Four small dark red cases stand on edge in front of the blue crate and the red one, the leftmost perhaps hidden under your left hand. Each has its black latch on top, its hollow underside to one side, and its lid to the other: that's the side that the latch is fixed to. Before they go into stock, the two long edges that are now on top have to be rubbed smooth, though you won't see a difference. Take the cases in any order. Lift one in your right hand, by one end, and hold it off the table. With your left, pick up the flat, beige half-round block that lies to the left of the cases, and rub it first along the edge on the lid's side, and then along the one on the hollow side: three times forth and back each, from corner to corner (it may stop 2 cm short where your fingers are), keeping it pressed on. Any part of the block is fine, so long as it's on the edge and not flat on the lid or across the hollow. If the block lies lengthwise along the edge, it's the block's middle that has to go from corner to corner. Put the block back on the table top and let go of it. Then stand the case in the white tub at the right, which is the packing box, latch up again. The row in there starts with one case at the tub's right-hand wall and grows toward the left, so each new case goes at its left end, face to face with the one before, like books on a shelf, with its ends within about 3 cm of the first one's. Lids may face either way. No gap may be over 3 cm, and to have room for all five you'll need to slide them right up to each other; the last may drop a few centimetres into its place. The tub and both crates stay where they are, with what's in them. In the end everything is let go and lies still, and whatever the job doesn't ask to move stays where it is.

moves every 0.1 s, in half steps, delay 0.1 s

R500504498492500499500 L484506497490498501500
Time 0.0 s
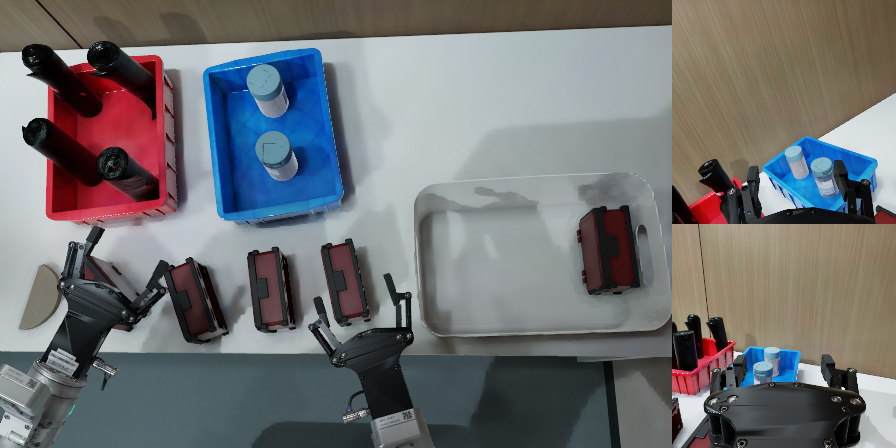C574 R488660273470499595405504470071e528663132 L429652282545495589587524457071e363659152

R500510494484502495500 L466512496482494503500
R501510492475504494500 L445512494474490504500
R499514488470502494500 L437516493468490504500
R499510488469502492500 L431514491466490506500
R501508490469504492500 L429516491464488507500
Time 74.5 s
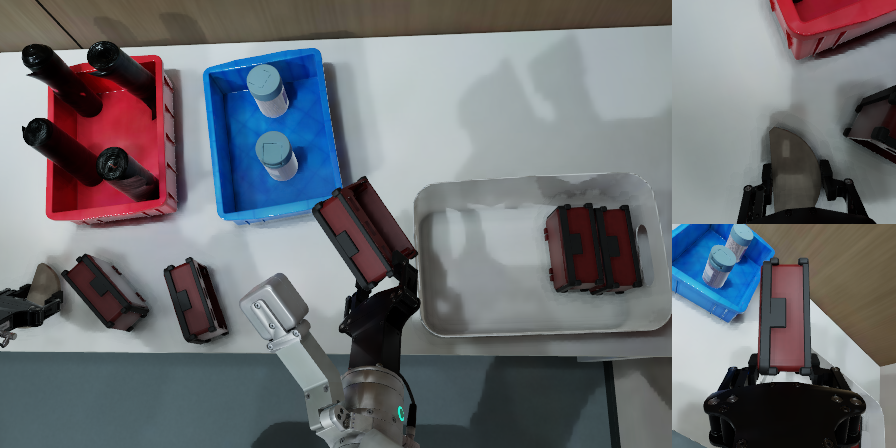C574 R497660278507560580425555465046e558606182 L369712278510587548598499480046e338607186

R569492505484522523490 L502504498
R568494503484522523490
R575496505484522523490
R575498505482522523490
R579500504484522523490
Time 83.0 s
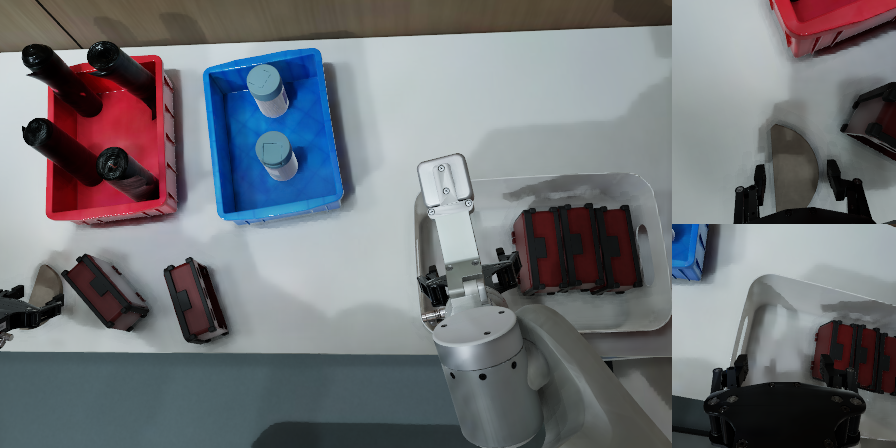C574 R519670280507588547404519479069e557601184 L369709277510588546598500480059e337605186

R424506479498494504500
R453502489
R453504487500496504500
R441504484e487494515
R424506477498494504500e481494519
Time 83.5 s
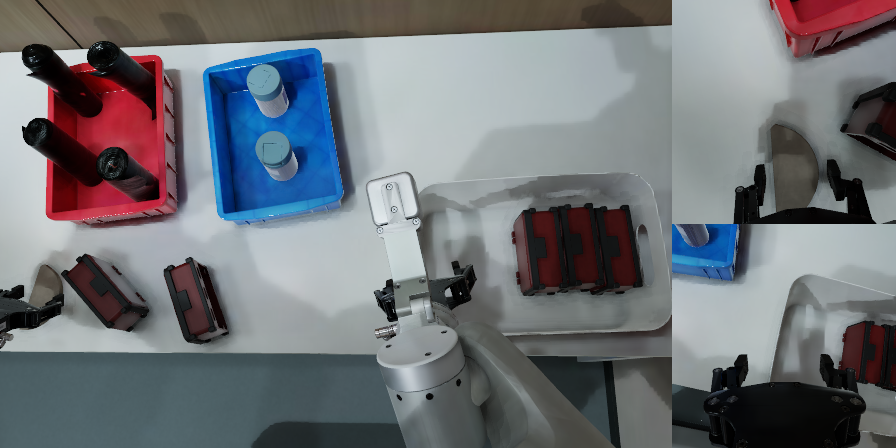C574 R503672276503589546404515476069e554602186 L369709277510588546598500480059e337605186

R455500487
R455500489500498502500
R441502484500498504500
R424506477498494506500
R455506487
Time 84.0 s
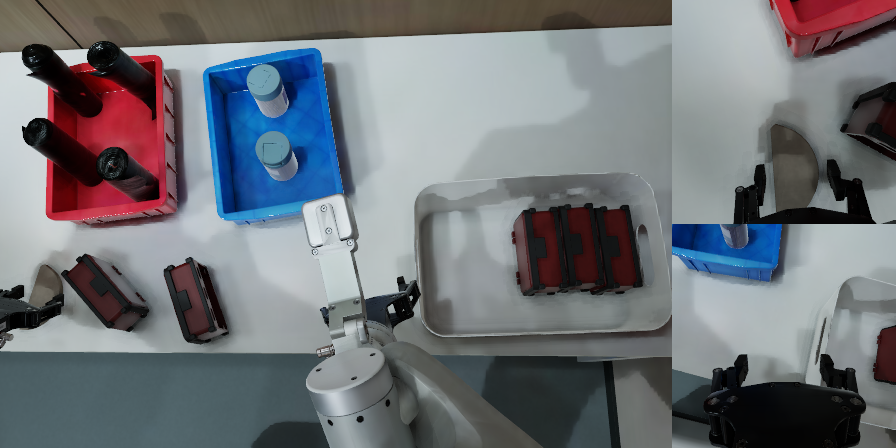C574 R490673272499589546404513473069e550602190 L369709277510588546598500480059e337605186

R455504487500496502500
R441504484500496504500
R422504478498494506500
R453502485
R455502487498496502500
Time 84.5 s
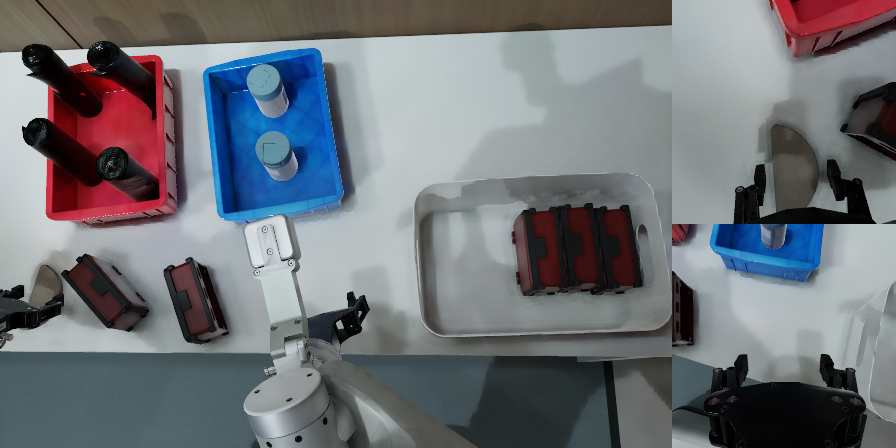C574 R477674268494589545405509470069e545604194 L369709277510588546598500480059e337605186

R443504484498498504500
R424504479500496506500e465522519
R453504485e479518510
R453506483498496502500
R441504484498496502500
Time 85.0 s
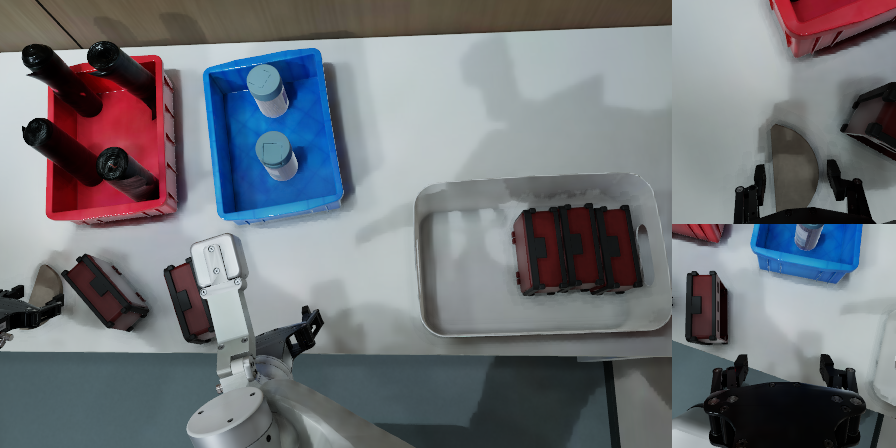C574 R464675264491589544406506468069e539607197 L369709277510588546598500480059e337605186

R424504479498494504500
R455504487
R457508487500498504500
R443512486500498504500
R426514479498496504500
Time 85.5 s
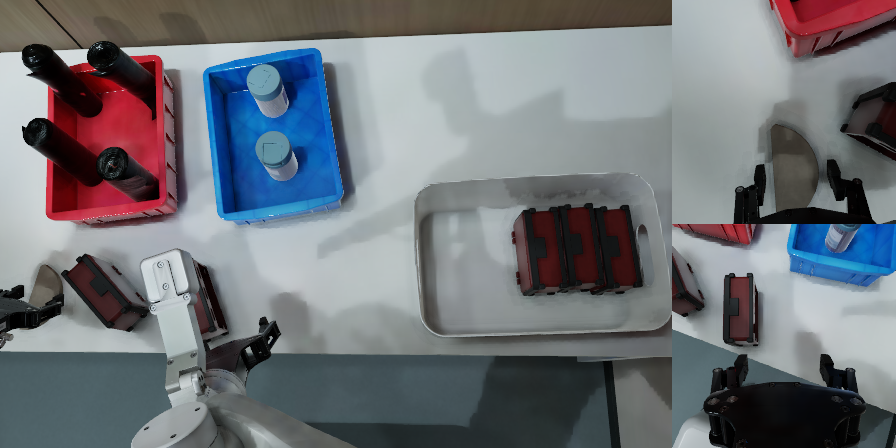C574 R450676260487589543406503465069e532609200 L369709277510588546598500480059e337605186

R457510489
R471526494498498502496
R474538500
R470542494
R476532498500498502500
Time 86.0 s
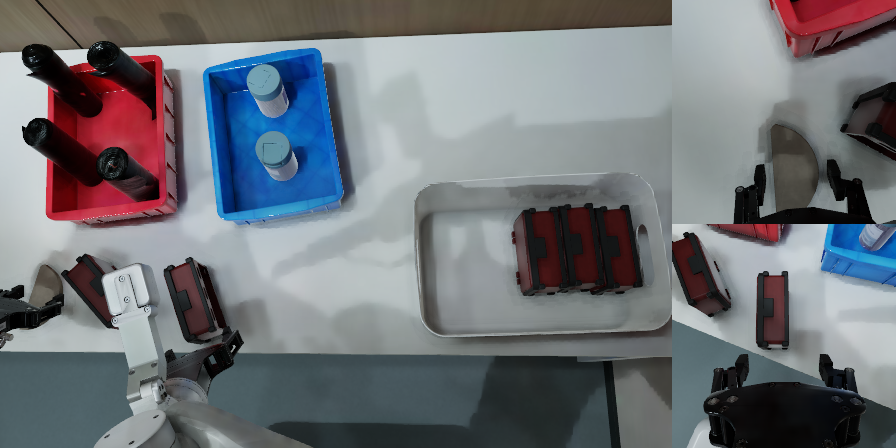C574 R439682258484589542407501463068e524613202 L369709277510588546598500480059e337605186

R484524497
R492522501
R494520500
R498518502
R498516502
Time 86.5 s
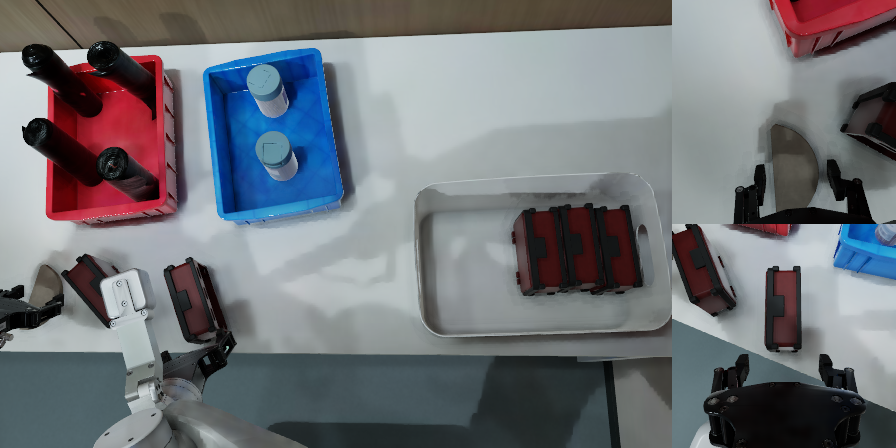C574 R436688258483589542407500462068e521615202 L369709277510588546598500480059e337605186

R496516502
R496516500
R498514500
R498508500
R498504500
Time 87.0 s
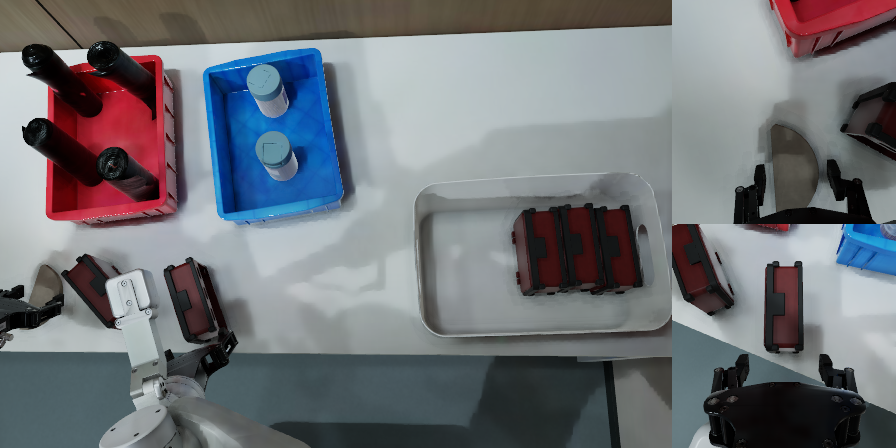C574 R436691259483589542407500462068e519617202 L369709277510588546598500480059e337605186

hold
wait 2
R497518508
R493536517
R493548519
R493548519
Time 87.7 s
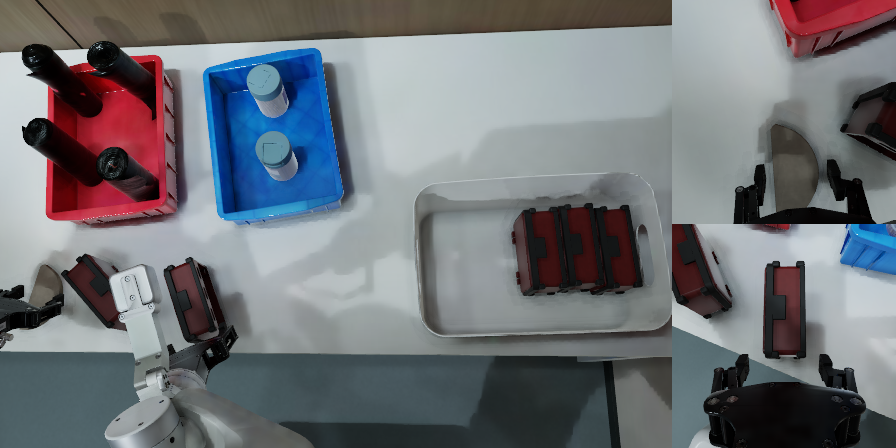C574 R434697262482589543407500462068e517619202 L369709277510588546598500480059e337605186

R495538516
R495530512
R498516506500500500460
R500506500500500500460
R500500502500500500460
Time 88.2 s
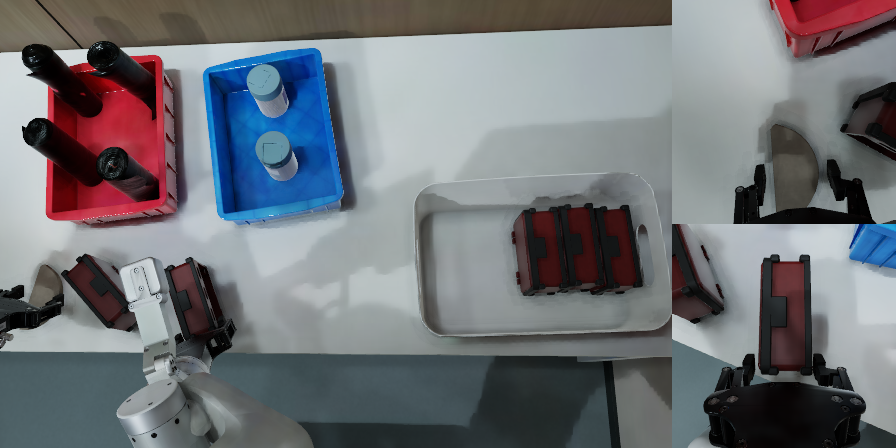C574 R433703264483589542407500462051e513621202 L369709277510588546598500480059e337605186

R502500502500500500460
R502500500500500500460
R502500500500500498460
R502478500
R500456500
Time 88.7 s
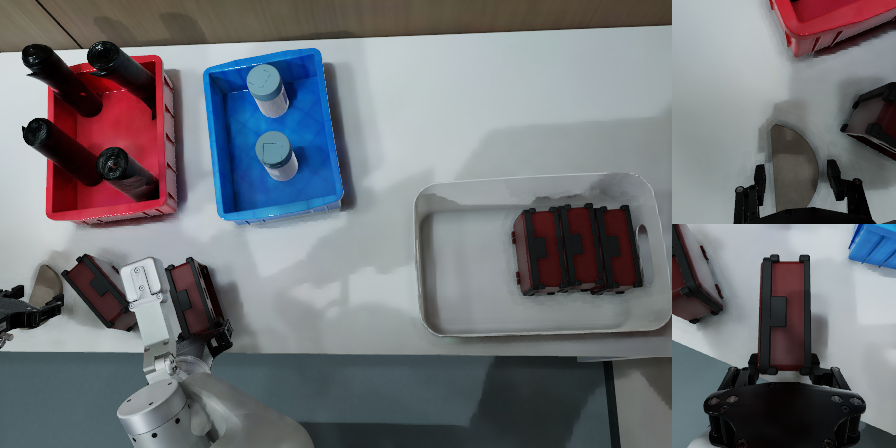C574 R433703264483589542407500462046e513621202 L369709277510588546598500480059e337605186

R498426504
R496408504e518478505
R496406506e516480505
R494414504
R498446504
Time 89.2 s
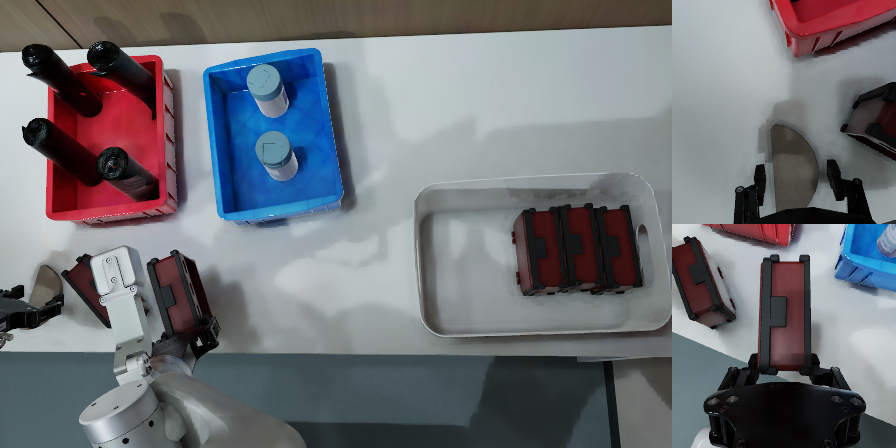C574 R434685264484589542407501462046e516616203 L369709277510588546598500480059e337605186

R498478504
hold
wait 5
L500508500
L500518500
L502522500
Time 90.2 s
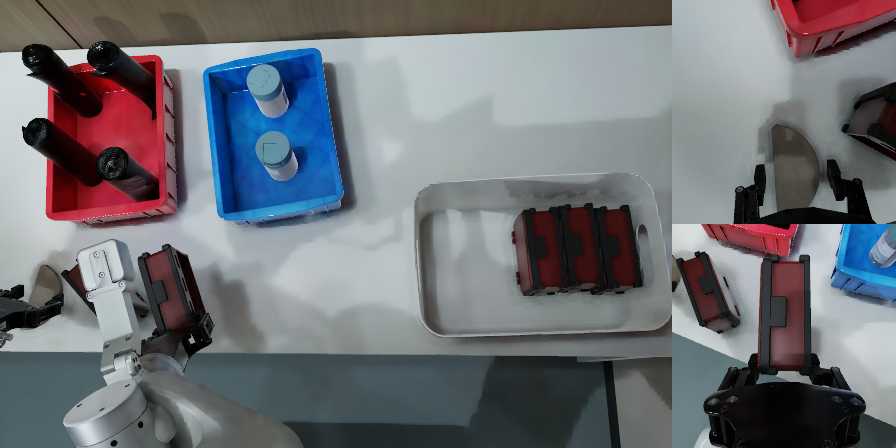C574 R433681264483589542407501462046e517614203 L369710277509588546598500480059e337606186

L502520498
L502512498500500500495
L502506498500500500495
L502504500500500500492
L500502500500500500492
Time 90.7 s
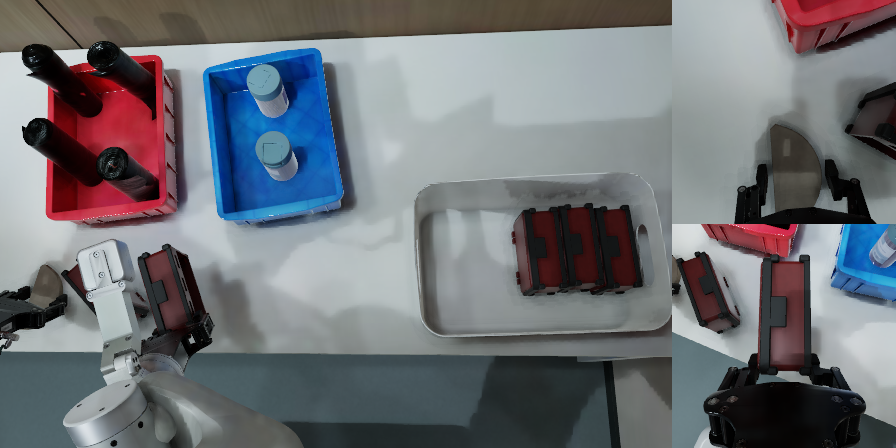C574 R433681264483589542407501462046e517614203 L369713277510588546598500480054e338607187

L502502500500500500492
L500502500500500500492
L500502500500500500492
L500502500500500500492
L500502500500500500495
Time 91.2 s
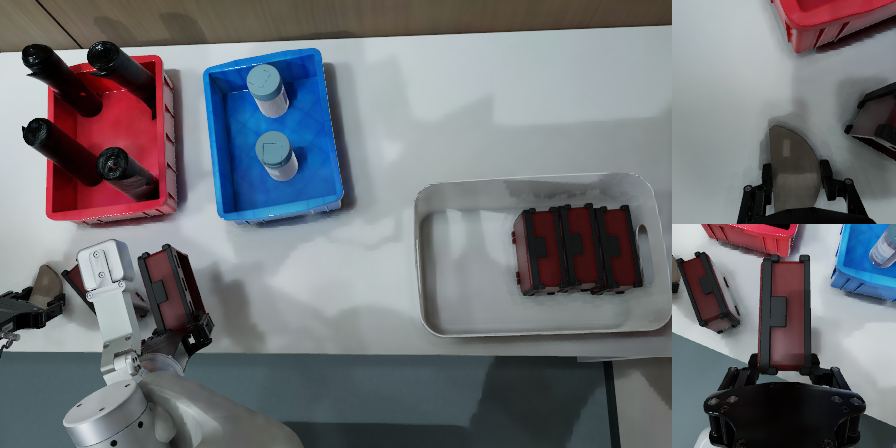C574 R433681264483589542407501462046e517614203 L369713277510588546598500480046e338607187

L500500500500500500495
R504492504502494498490 L500474500502500500506
R508486505504488496490 L500446500504502502500
R513482509506486496490 L498424504514506501500
R513482509506484494490 L500418506524510500500
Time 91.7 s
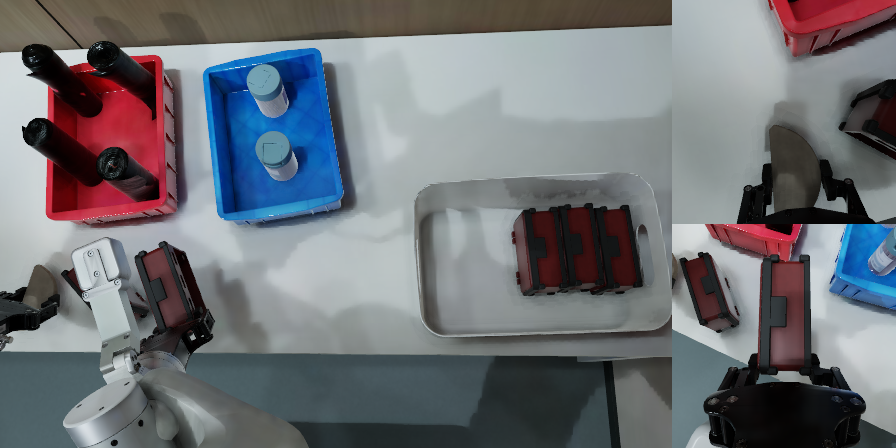C574 R434679265482589543410503457046e518612203 L369707277510587548598501479045e336605184

R513484507506486494490 L496432502522510498500
R513482507505482492490 L500434500524510498500
R517482509507478491490 L504428502528512500500
R513486509506486494490 L504446498520510501500
R515488507505486492490 L512452497522510500500e479502463
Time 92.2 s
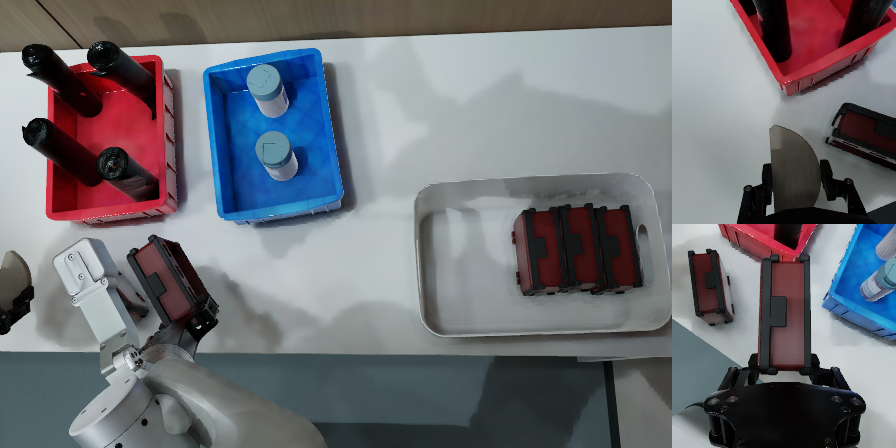C574 R438673267481587545418512443046e522607204 L370689277516574565595507469045e327599174

R515484509507478489490 L526446498530514500500e479504461
R521480513509476489490 L535450491534516500500
R523482512509476489490e520458499 L541456491534516500500
R521486511507476489490e518452499 L547468487532516500500
R523484514509476489490 L551472486532516500500
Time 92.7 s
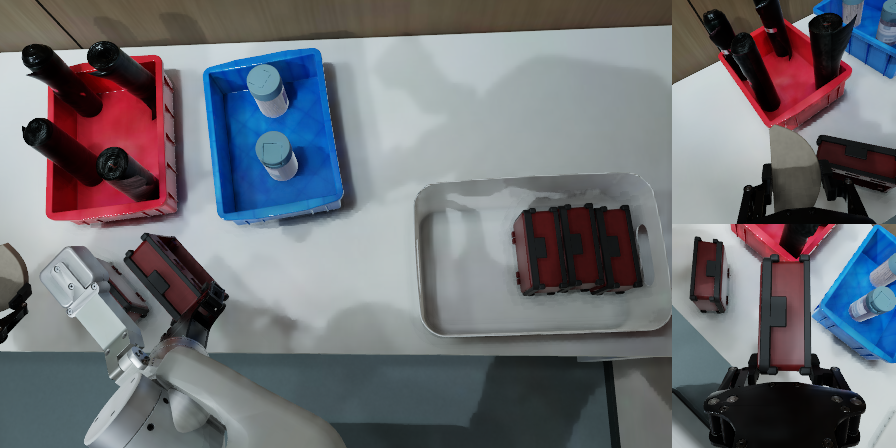C574 R442669270479586547432522430046e525601203 L379677277525553581590517461045e324600168

R523488512509476489490 L555476486530516500500
R523490510509476487490 L557478486530516500500
R523490510509476487490e510452495 L559478488532516500500
R523490512507476489490e510450495 L559478488532516500500
R523492514509478489490 L563480487532516502500
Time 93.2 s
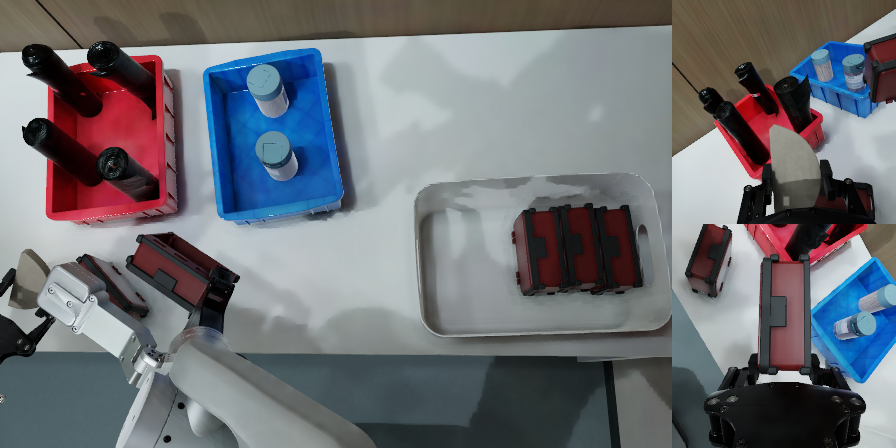C574 R446666272476584549452533419046e529592203 L393669275537527589584531455045e325603169

R519496511507482491490 L565480487532516502500
R512500505504486494490 L567490489524514500500
R510498505504492496490 L558498494514508499500e519534519
R506500504502494498490 L550500494512506499500e517530515
R504502502502494498490 L538498497510504499500
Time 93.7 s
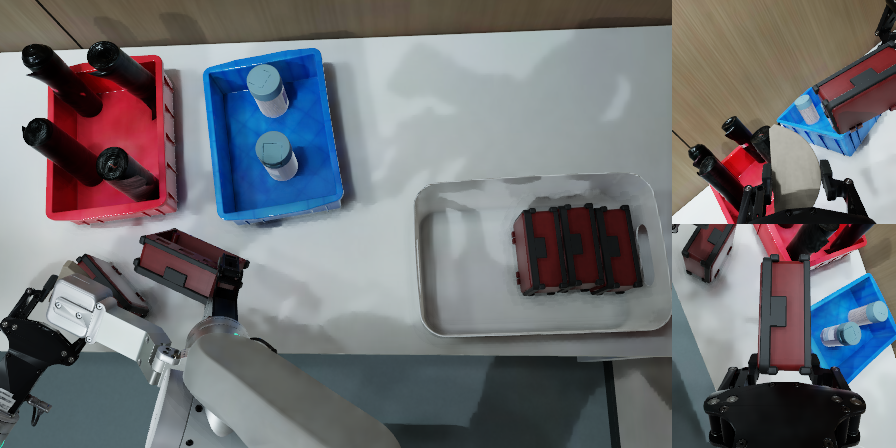C574 R450665275475583550465540415046e530586201 L408665272547507588579541454045e329610174

R504502502 L528498498506504500500
L522500498
L520502501
L520502501
L516500501
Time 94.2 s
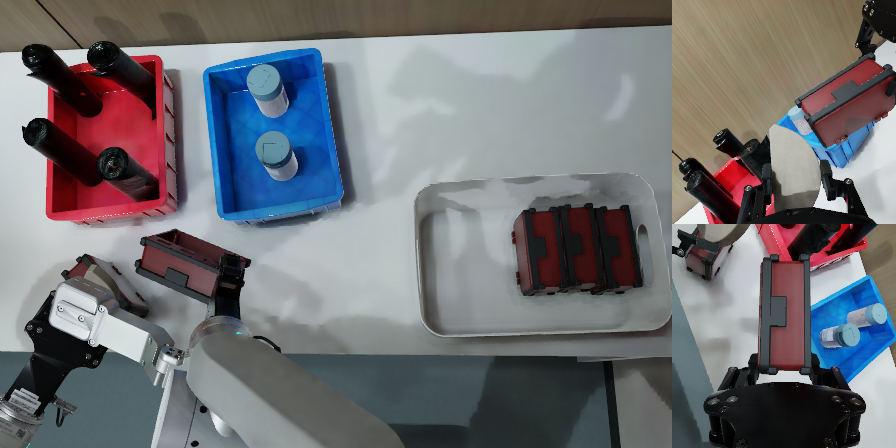C574 R450665275474583550467541415046e531585201 L414666272549504587578543454045e332613177

L514500501
L516500501
L516500501
L510498501
L502496502
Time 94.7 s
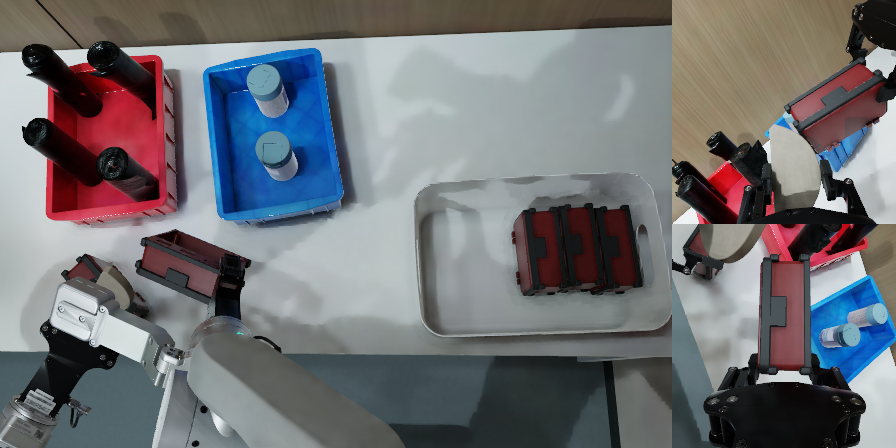C574 R450665275474583550467541415046e531585201 L418667271549504587578543454045e334614179

L498496502
L498496502
L500496502
L500496502
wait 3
L504502506502500502500
L511506511504502504500
L513506511
L511506509
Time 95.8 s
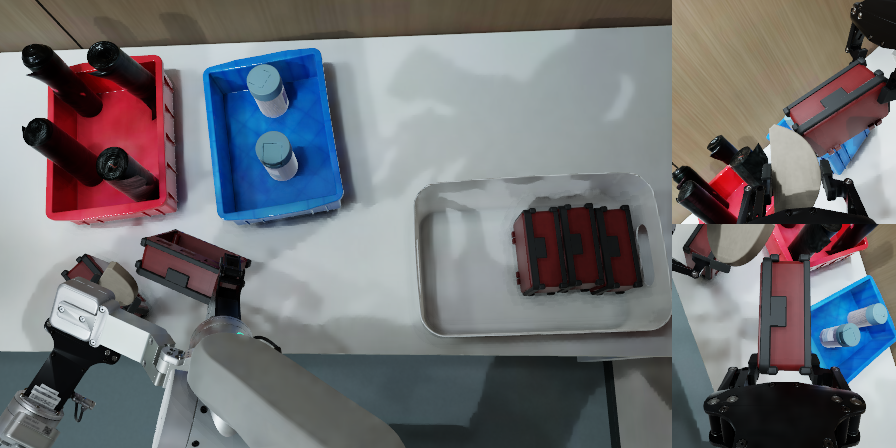C574 R450665275474583550467541415046e531585201 L419667273549503587577545455045e335615180

L506504506
L504504504
L516504497498498500500
L527502490
L551500478496498500500
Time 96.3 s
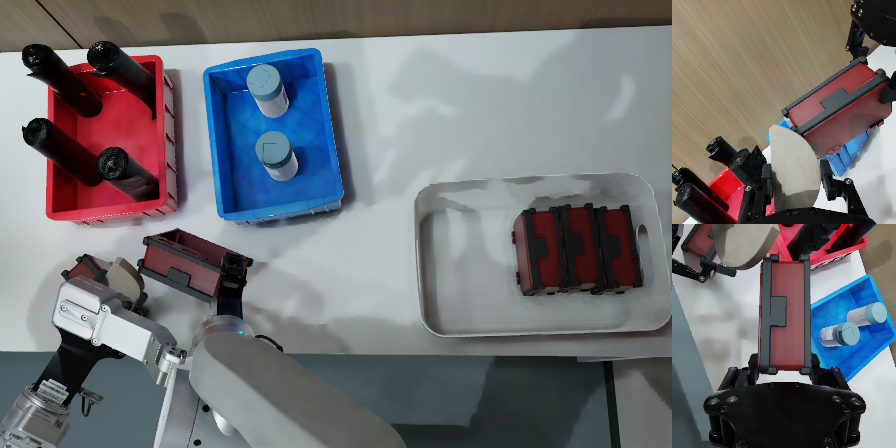C574 R451665275475583550467541415046e531585201 L421668274548504588577546456046e337616182

R496498498 L570498471496498500500
L578498468496500500500
L576498468496500500500
L560498474496498500500
L547498479e519520507
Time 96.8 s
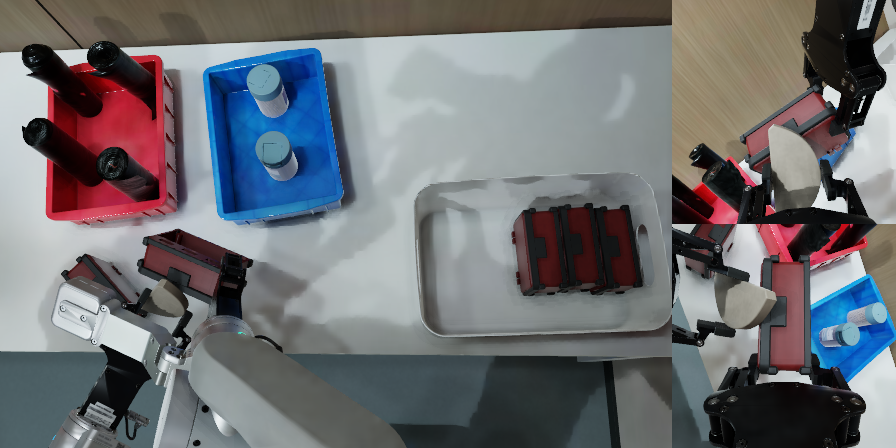C574 R450665275474583550467541415046e531585201 L436667268545507589578546457046e342619186

L512502495496498500500e502510496
L484504507494498500500
L453504519494496502500
L434502529496494502500
L428502531496494502500
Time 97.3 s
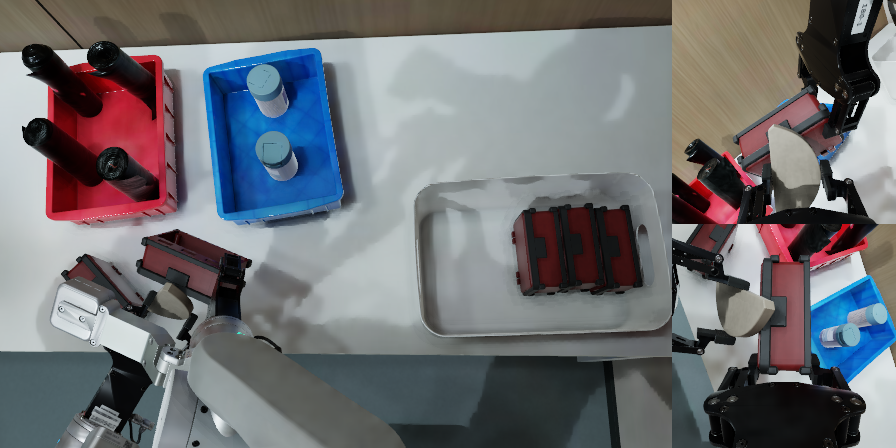C574 R450665275474583550467541415046e531585201 L434668269543511589578545457046e342620185

L430504531496496502500
L444502526498496502500
L457500521498494504500
L492498505496496502500
L518498495
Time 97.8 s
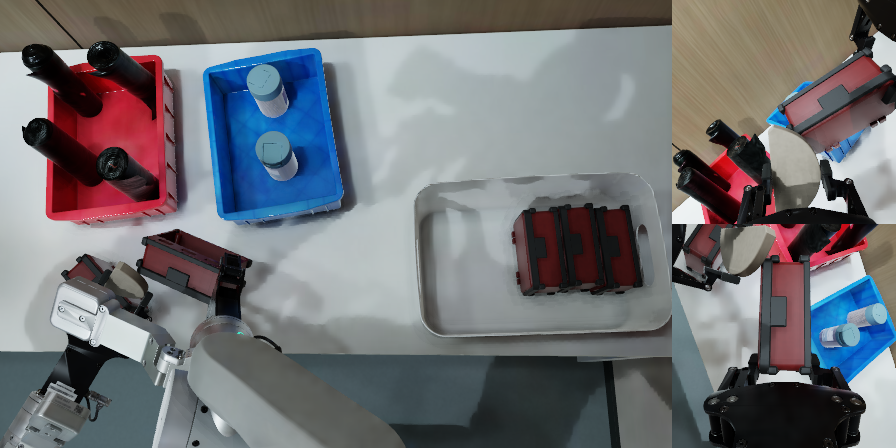C574 R450665275474583550467541415046e531585201 L421669275539515591579546459046e337616182

L551496480498498500500e517522509
L568498471496498500500e527528514
L580498464
L576498468496500500500
L562498475496498500500
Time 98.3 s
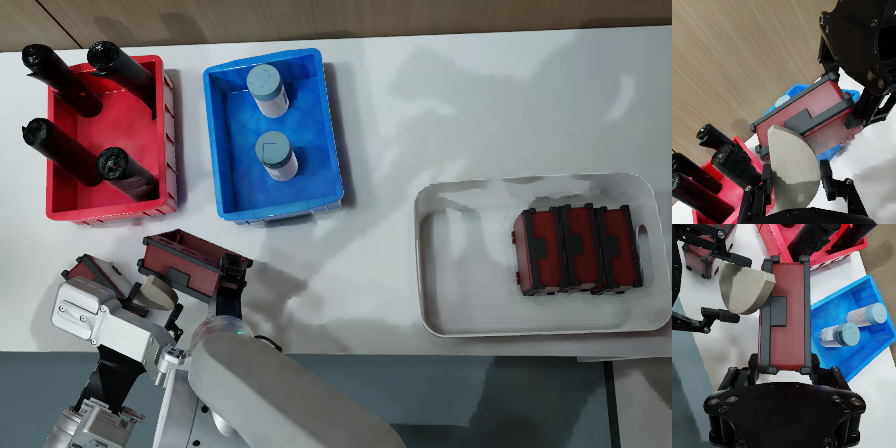C574 R451665275475583550467541415046e531585201 L432668270536517592579546460046e341620184

L549498480
L512502493496498500500
L486504505494498500500
L455502519496496502500
L436502529496496502500
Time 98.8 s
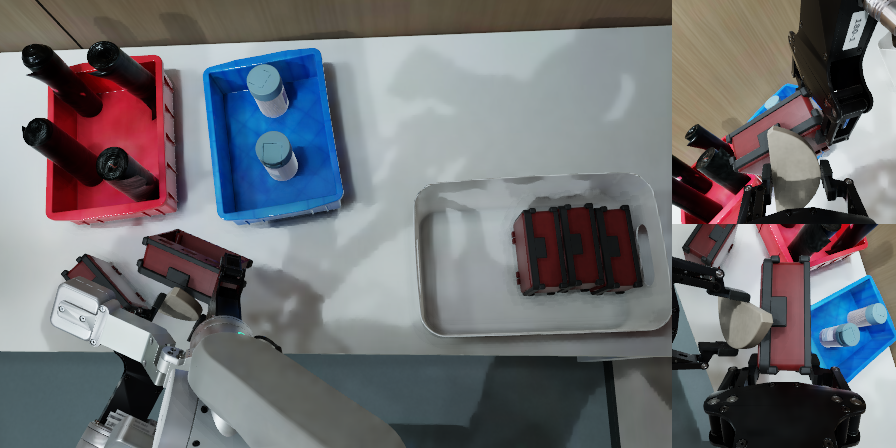C574 R450665275474583550467541415046e531585201 L437668268535520592580545460046e344622186

L428502533496494502500
L426502533496494502500e468488472
L444502526496496502500e476494478
L453504519496494502500
L492502503496496500500
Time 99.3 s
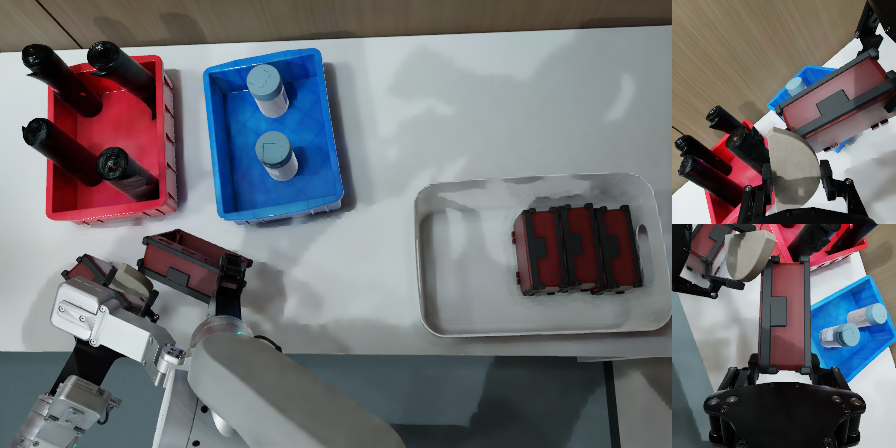C574 R450665275474583550467541415046e531585201 L422669275531524592580546461046e338618182

L518500493498496502500
L553498480498498500500
L572498471496500498500
L580496466496500498500
L578496468496500500500
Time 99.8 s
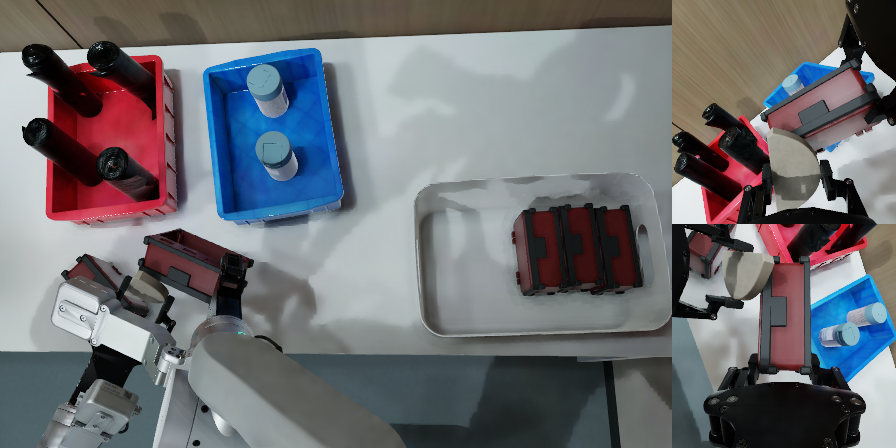C574 R451665275475583550467541415046e531585201 L429669272526527593581546464046e342621185

L564498473496500500500
L549498480
L512502495496498500500
L484504507494496500500e493504490
L455502521496496500500e475496482
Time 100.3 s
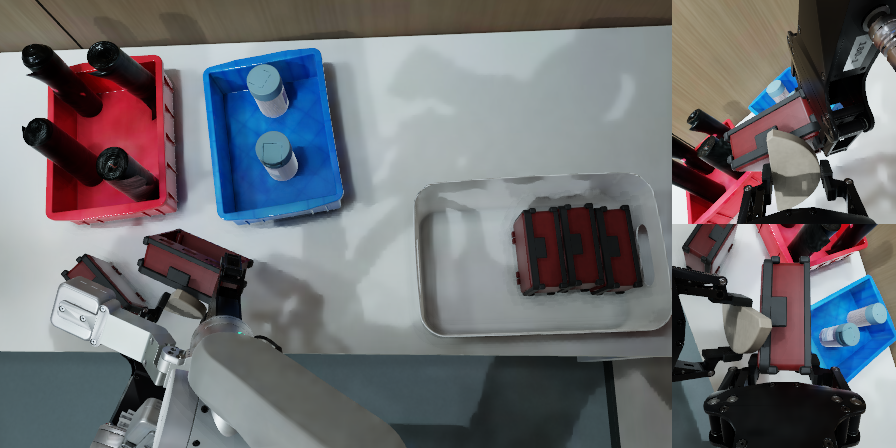C574 R450665275474583550467541415046e531585201 L439668268525530592581546463046e348624188

L436504527496496502500
L451504520
L459502519498496500500
L461502517
L453502521498496502500
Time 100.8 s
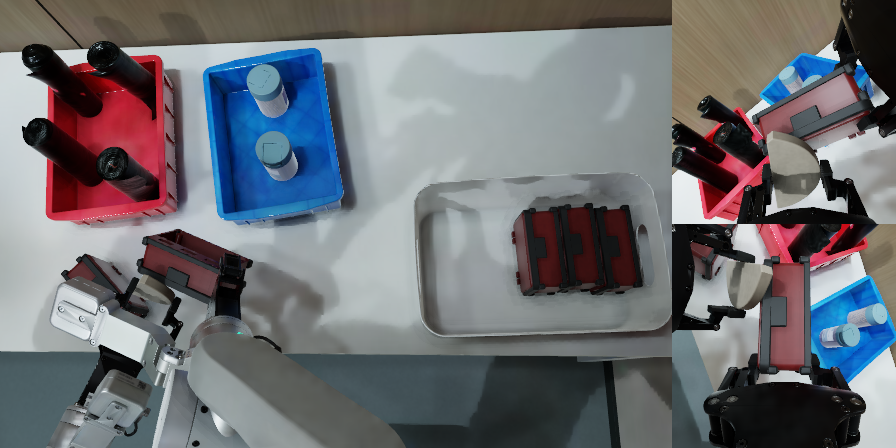C574 R450665275474583550467541415046e531585201 L428669273523533592582545464046e343622185

L471500514
L479500510498498500500
L479502510496498500500
L479502510
L488500507
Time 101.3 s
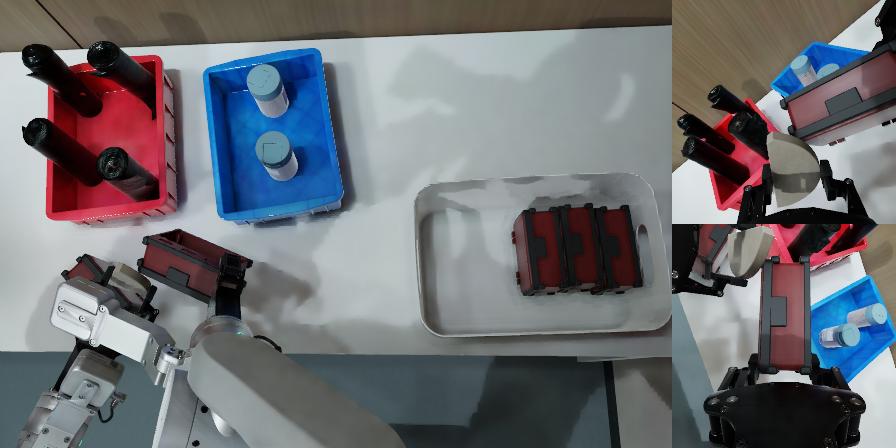C574 R450665275474583550467541415046e531585201 L421670276521535592582545465046e340619183

L490498499
L491498493
L491498489
L491498489
L491500489
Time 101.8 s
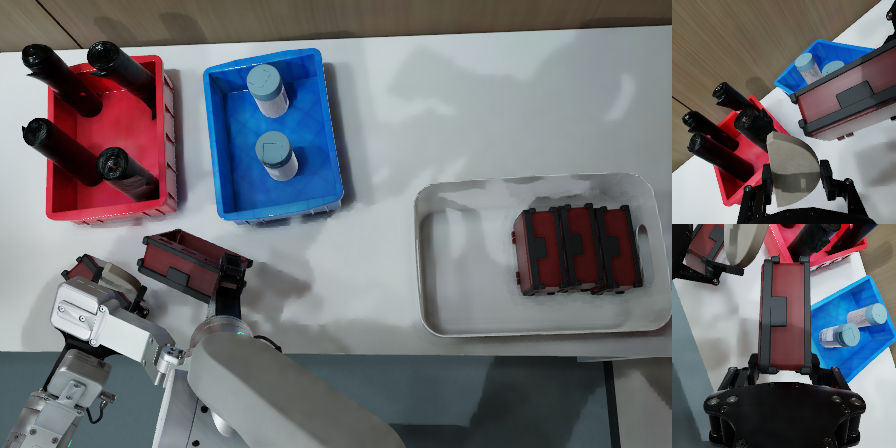C574 R450665275474583550467541415046e531585201 L419669275520535592582545465046e338618182

L493502492
L498502496
hold
L502502498
L502502498
L502502498
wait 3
R500500500504498498490 L498504500499498490500
R498500500508498497490 L494504502501498482500
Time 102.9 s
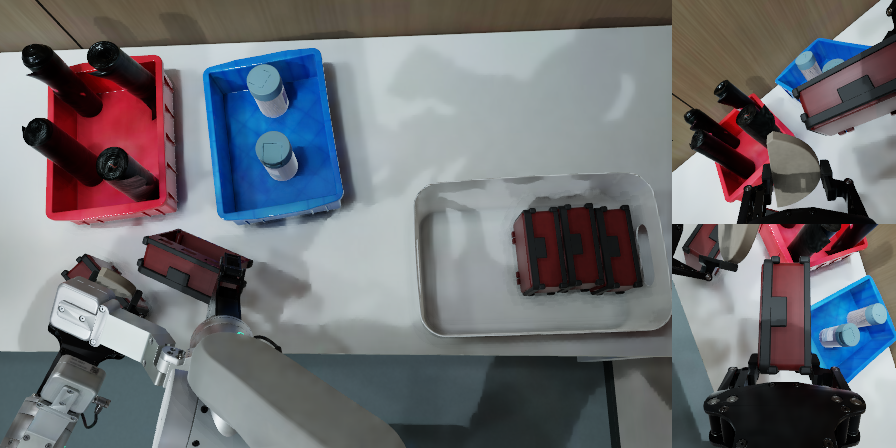C574 R450665275474583550468541415046e531585201 L418669274521534592583544465046e337618180

R498502502514496495490 L484506505498498474500
R498504502518496493490 L478506506498500468500
R498506498520494493490 L476506504494498466500
R498506496522494492490 L474506500490498467500
R498506498522494492490 L478498500490500467500
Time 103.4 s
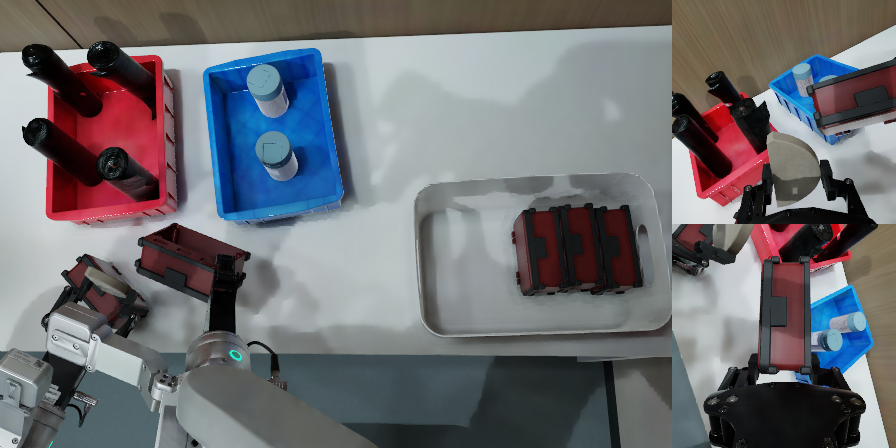C574 R450664276477576561473555421046e531587201 L415670274530531590591519464046e333618175

R496506498522492492490 L474496502488498469500
R496506498523492490490 L478492502484496471500
R496508496525494490490 L482488501480496471500
R496508494525492490490 L488482503480496473500
R496508494525492490490 L488478505478492476500
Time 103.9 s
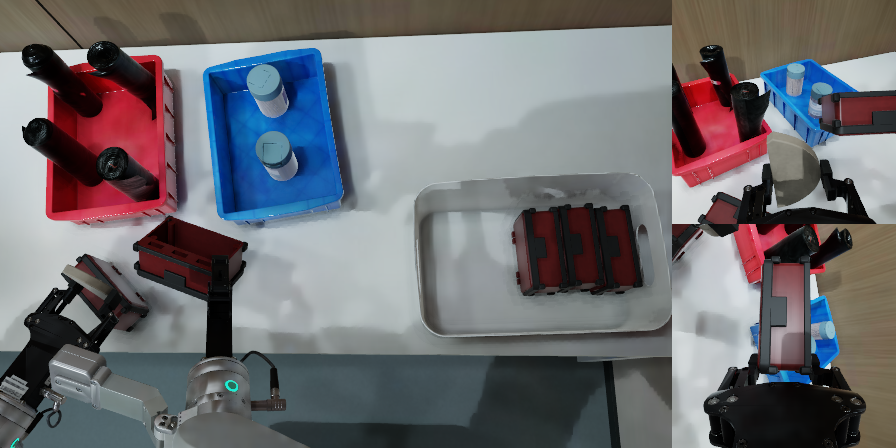C574 R449665276479562575482573434046e531590202 L411669273537535586593486465046e329616170

R496506496525492490490e498530502 L494472506476490478500
R494508496525492490490e496534502 L500468506474490480500
R496510496525494492490 L503466512475486484500
R496510496525492490490 L505464516475484488500
R494510494523492490490 L515460513475484490500
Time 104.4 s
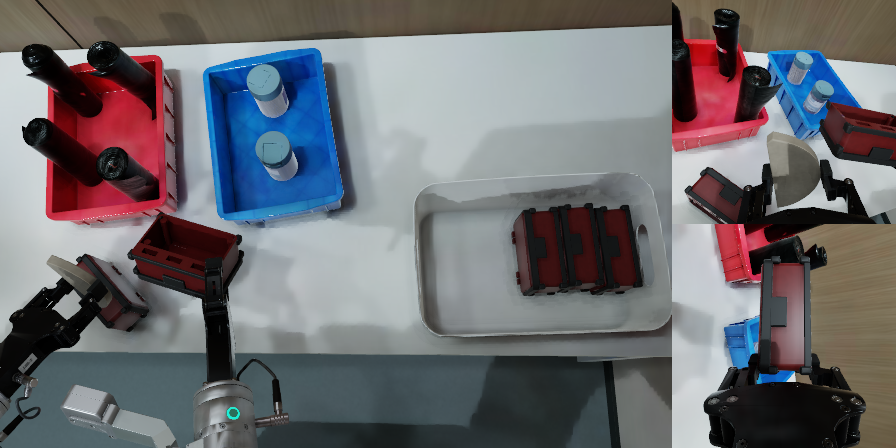C574 R448665277478542588494589456046e530597202 L410664275535551578591462485046e329613172

R494506496525492490490 L517458511473484492500e520506531
R496508496525494490490 L521460511474484496500e529506540
R498508498521494490490 L519464513476484498500
R498508498514496495490 L515472511486490499500
R498502500514496495490 L511480515488492503500
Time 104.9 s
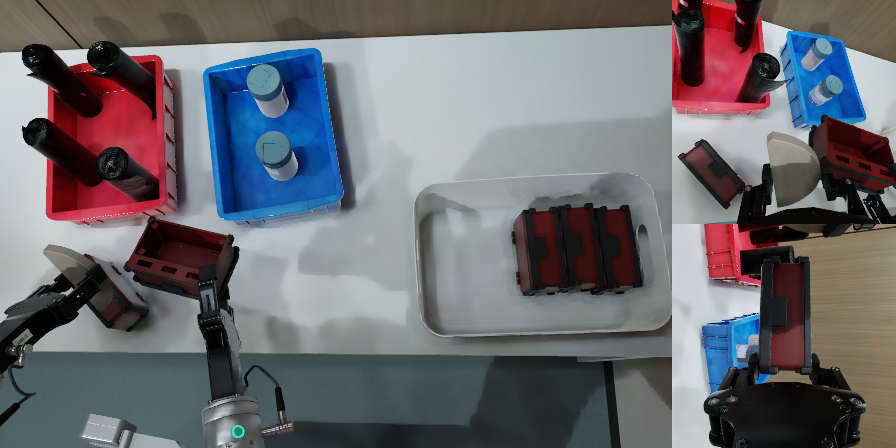C574 R448666276476527593502596473046e527602203 L413657276526567570590458506046e334613179

R496502498514496495490 L509492511484492503500
R498504498514496495490 L515486515486494503500
R498504498512496497490 L511488513488494503500
R498504498512496495490 L511486507488494503500e530506528
R496502498512496495490 L508484501484494505500e530504528
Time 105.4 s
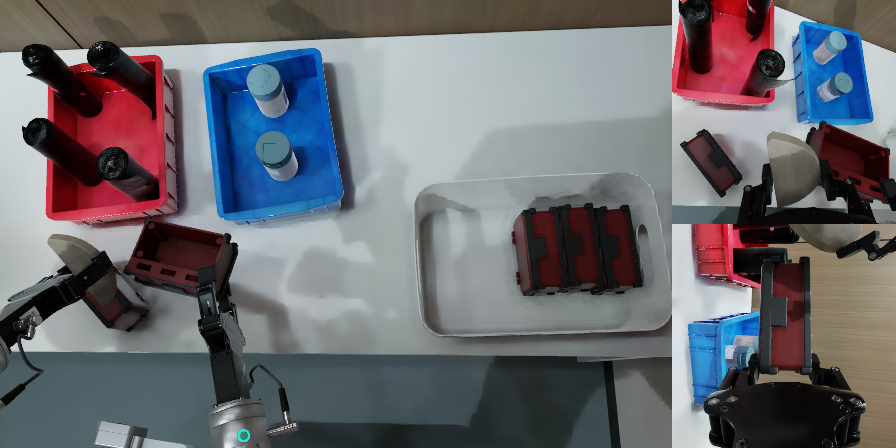C574 R447666276474517595507598484046e526605203 L415656278519576562591463518046e340612187

R498502498510498497490 L510488499488496503500
L508488503
L502496504
hold
hold
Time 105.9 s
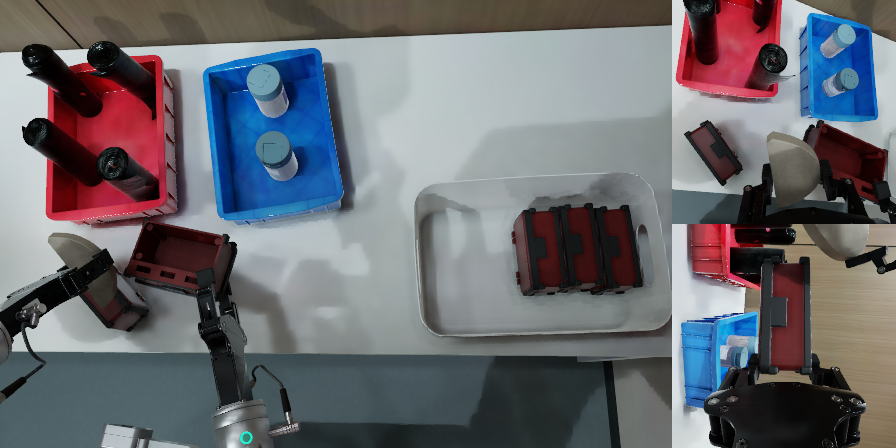C574 R447667276473513595508599489046e525607203 L416654278516581557591466522046e344613190

hold
hold
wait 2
L505502510
L509506517502502498500
L509510515
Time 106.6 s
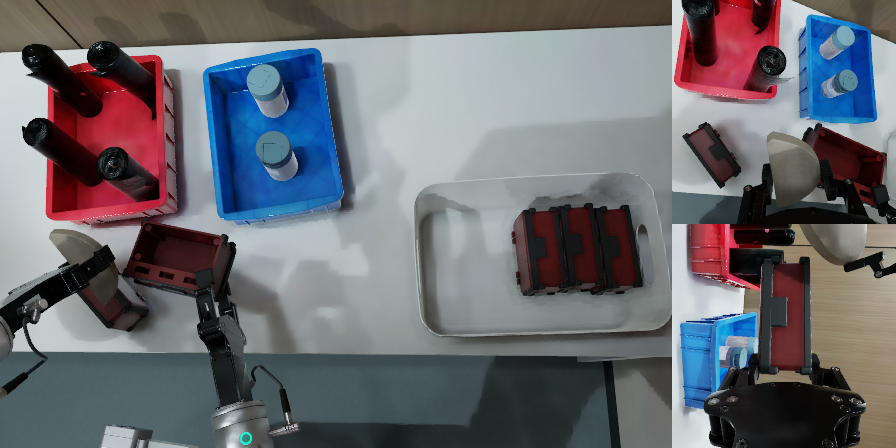C574 R447667276473513595508599489046e525607203 L417654279517580557591465522046e345613191

L505512508
L504510504
L502508502
L514506497
L526504494502498502500
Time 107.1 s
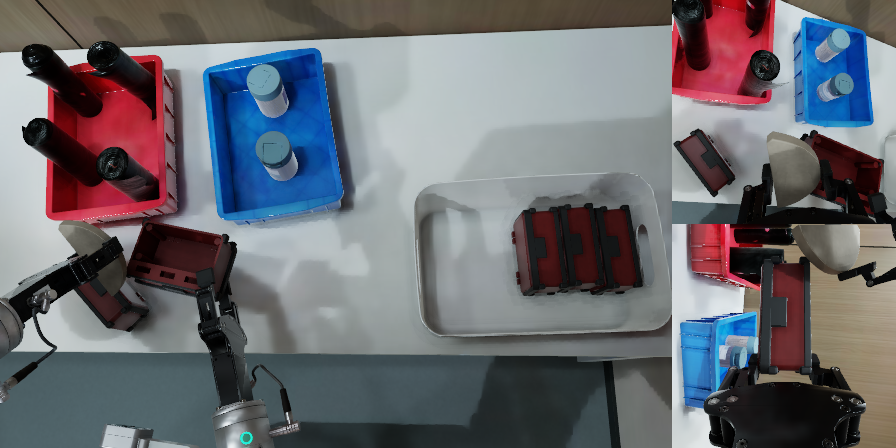C574 R447667276473513595509599489046e525607203 L418655281518580558591465521046e347613192

L549500488504498504500
L567498483
L579496480502500502500
L575496481504498502500
L561498484504500502500
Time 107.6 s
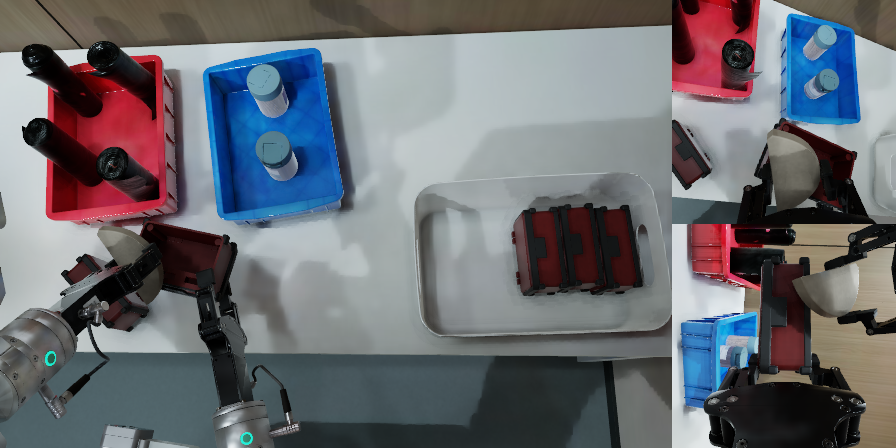C574 R447667276473513595508599489046e525607203 L431654279514578561591466523046e354615197

L543500487504500504500
L508502497
L482504503504500502500
L449506512504498504500
L431510515504496504500e452482479
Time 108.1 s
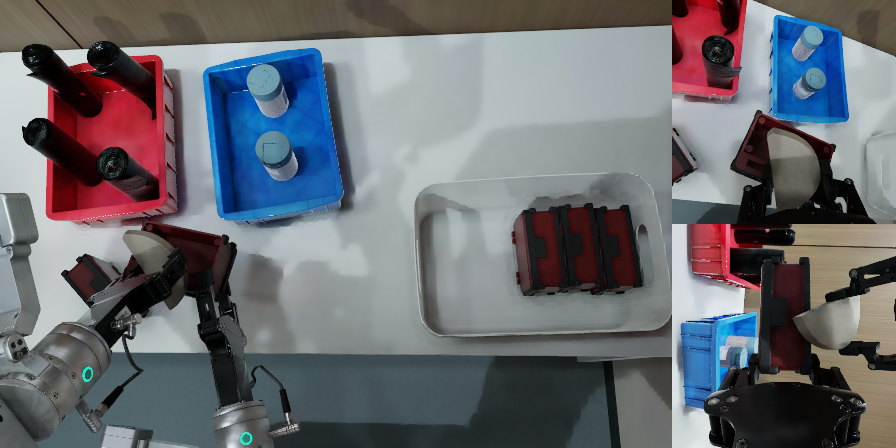C574 R447667276473513595508599489046e525607203 L436654278513576564592466522046e357615198

L423512518504496504500e450480476
L419510518504496506500
L437508513504496504500
L454508507504496504500
L490506499
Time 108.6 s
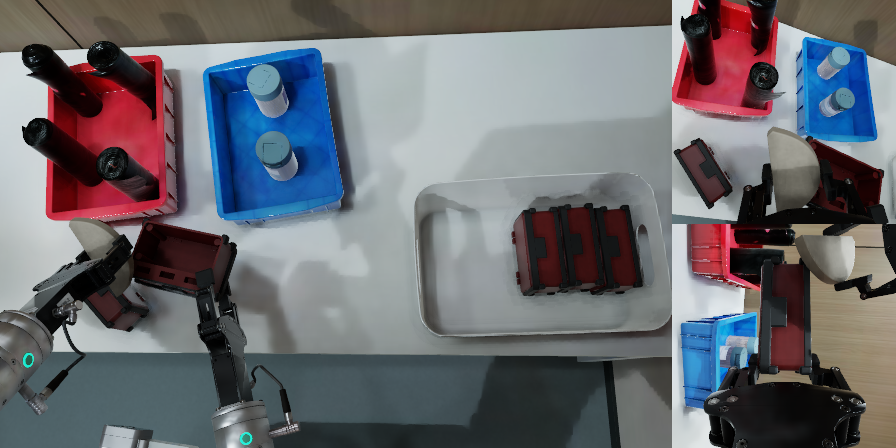C574 R447667276473513595508599489046e525607203 L420655282509573567592468523046e348613194

L518504493504498502500
L551500486
L569500481502500504500
L577498480e551488534
L577496480504500502500e551482534
